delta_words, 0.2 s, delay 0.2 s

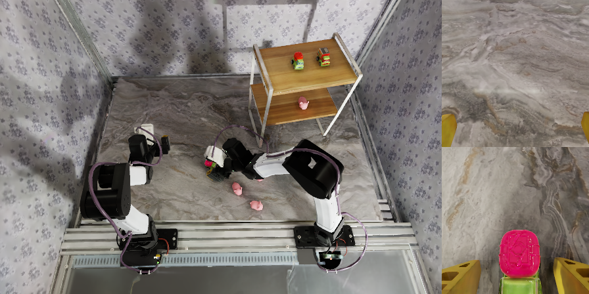R -57 938 422, -72 66 24, 32 1 95, 57. L -299 890 526, -5 49 87, 100 2 5, 93. Camera 951, -2 88 48, 100 2 0

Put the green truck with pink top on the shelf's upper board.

R left 2 up 2 away 2 tipaway 0 open 1 L right 0 tipaway 0
